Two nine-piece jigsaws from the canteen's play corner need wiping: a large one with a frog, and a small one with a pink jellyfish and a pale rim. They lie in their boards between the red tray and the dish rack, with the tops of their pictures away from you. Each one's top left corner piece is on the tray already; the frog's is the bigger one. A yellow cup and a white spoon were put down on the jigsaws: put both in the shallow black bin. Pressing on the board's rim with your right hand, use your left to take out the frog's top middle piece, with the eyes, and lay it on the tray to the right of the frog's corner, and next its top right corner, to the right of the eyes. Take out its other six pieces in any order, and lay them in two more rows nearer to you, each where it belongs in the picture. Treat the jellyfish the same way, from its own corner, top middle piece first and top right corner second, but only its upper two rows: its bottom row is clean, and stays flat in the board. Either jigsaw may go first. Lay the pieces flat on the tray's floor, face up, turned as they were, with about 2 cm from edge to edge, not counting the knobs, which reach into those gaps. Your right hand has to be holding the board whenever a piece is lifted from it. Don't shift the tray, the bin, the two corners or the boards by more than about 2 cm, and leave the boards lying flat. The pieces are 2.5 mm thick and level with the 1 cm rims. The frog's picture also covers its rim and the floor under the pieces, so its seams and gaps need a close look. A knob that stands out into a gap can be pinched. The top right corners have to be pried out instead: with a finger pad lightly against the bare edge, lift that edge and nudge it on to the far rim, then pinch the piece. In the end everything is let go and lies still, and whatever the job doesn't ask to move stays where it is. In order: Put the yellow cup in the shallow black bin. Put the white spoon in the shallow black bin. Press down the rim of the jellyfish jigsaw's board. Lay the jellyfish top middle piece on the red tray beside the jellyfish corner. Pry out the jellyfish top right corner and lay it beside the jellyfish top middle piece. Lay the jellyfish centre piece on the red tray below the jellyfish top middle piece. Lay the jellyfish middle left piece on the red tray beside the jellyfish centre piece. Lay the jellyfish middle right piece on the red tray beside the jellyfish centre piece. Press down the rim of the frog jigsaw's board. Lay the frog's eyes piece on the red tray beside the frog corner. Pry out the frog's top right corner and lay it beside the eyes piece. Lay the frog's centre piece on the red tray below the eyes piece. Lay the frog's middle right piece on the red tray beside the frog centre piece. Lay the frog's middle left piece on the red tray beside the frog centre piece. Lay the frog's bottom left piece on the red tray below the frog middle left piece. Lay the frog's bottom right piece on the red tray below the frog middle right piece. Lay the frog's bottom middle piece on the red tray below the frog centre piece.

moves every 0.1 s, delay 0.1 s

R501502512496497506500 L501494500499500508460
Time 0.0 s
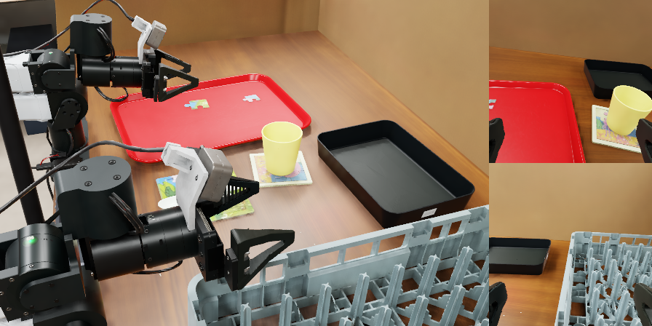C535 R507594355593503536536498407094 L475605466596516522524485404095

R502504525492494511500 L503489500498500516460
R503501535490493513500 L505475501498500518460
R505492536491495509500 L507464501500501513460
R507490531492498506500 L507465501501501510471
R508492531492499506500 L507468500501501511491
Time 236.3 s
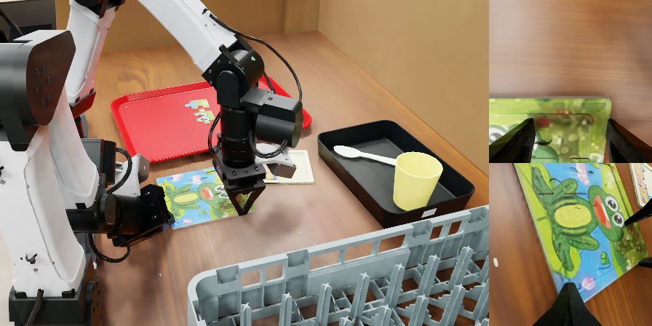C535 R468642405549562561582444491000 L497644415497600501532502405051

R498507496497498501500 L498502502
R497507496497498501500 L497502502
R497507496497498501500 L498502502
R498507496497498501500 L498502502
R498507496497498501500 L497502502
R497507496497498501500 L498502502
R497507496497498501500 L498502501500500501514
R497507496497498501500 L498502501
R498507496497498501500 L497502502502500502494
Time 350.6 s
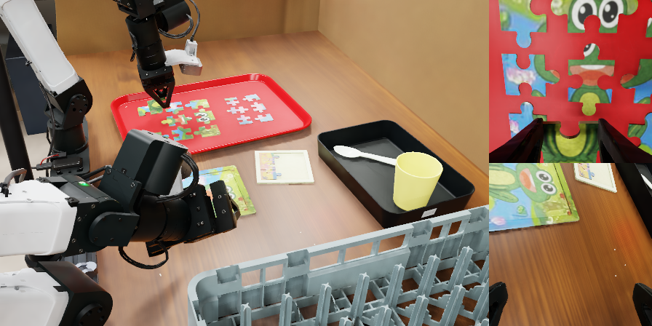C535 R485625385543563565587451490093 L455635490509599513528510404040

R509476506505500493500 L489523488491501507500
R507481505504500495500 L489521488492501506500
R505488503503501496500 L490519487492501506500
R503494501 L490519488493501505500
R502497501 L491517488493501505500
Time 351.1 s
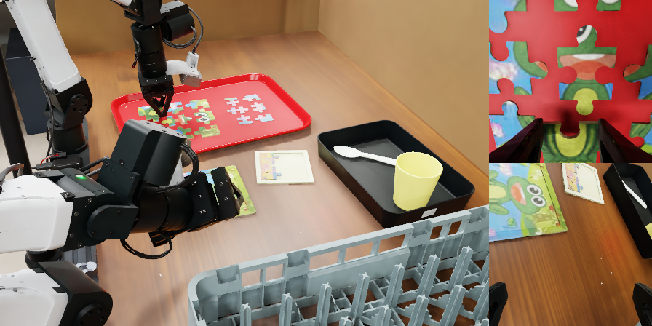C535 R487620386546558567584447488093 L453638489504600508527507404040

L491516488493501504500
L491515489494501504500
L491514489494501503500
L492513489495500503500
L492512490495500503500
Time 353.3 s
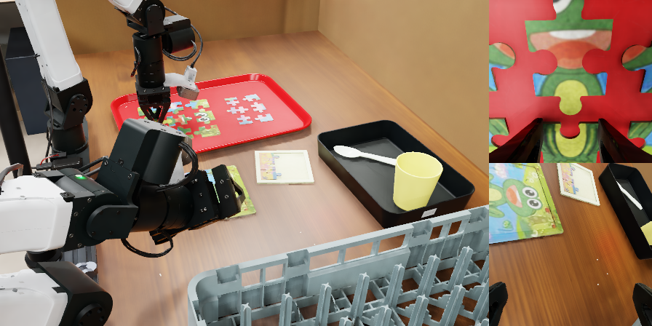C535 R487619386547557567583446487093 L450644486498600501527501404045

L498504497
L498504497
L498503498
L497503498
L498503498
L504490504504501496500
L510477509510501490500
L513467513514501486500
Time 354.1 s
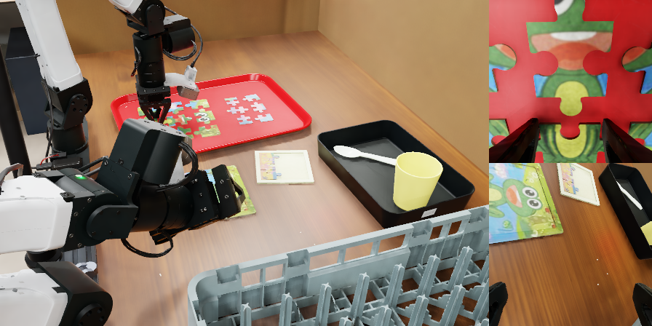C535 R487619386547557567583446487093 L451642486501600503527502404046

L514462514515501485500
L510469510512501488500
L507475508510501491500
L510468505505501493500
L514459503501501494500
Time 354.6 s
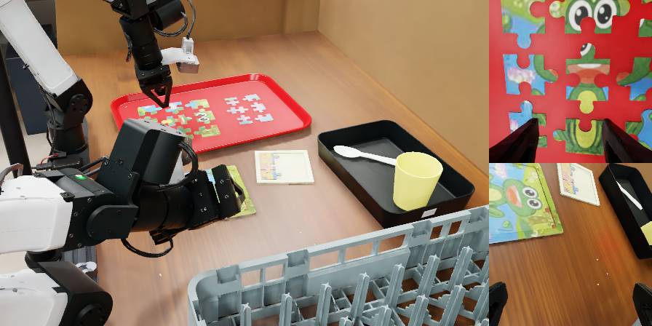C535 R487619386547557567583446487093 L455631490516597517528512405046

L525442506499501492540
L535430509500501489540
L538432507499501489527
L538439504497500491509
L531455502496500492500
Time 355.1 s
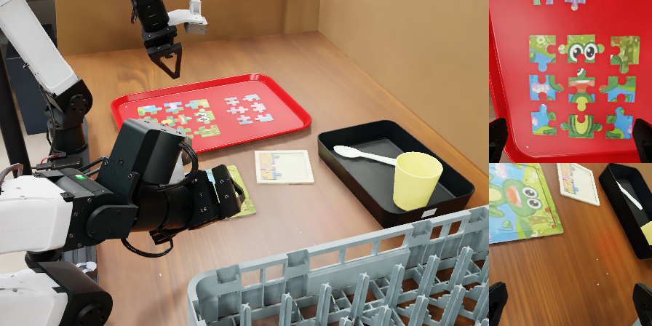C535 R487619386547557567583446487093 L463610491522597513526507404092

L525466501496500491500
L515479499497500494500
L510486499498499495500
L506490500499499497500
L505490500
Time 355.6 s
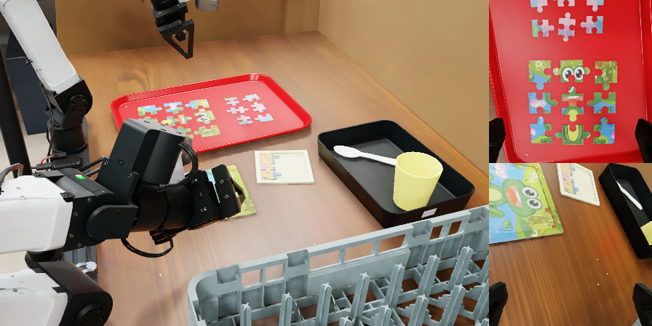C535 R487619386547557567583446487093 L469602491528595508526501403093

L505490501
L504490501
L503493501
L502496500
L501497500
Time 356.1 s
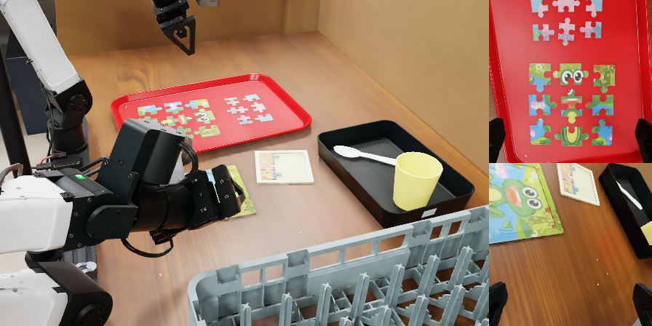C535 R487619386547557567583446487093 L470600492530595509527500404093

hold
hold
hold
hold
hold
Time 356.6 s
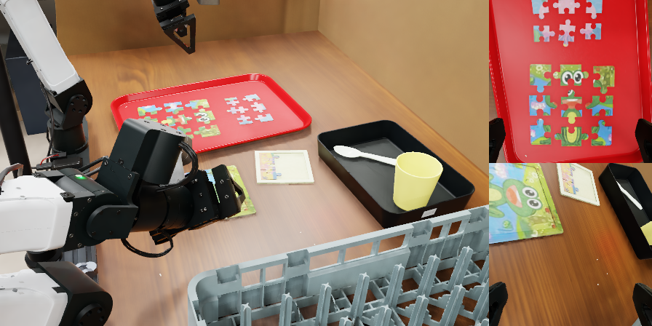C535 R487619386547557567583446487093 L470600492530595509527500404093

hold
hold
hold
hold
hold
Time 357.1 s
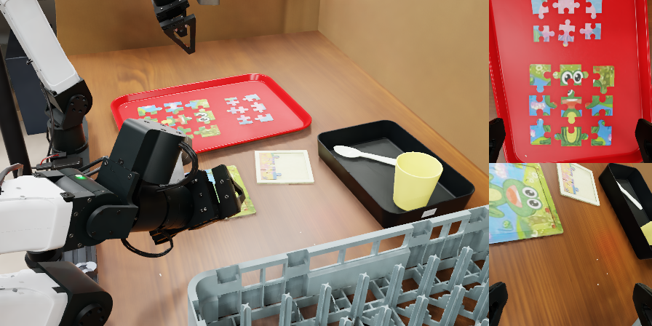C535 R487619386547557567583446487093 L470600492530595509527500404093

hold
hold
hold
hold
hold
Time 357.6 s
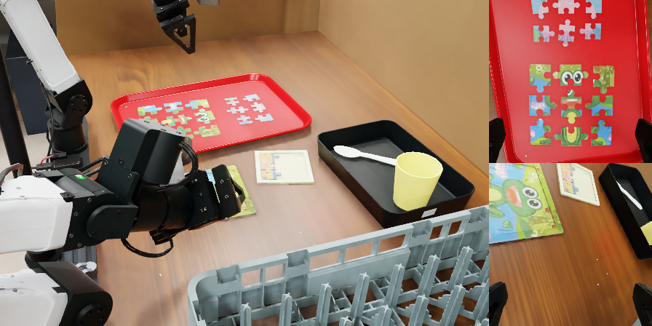C535 R487619386547557567583446487093 L470600492530595509527500404093

done
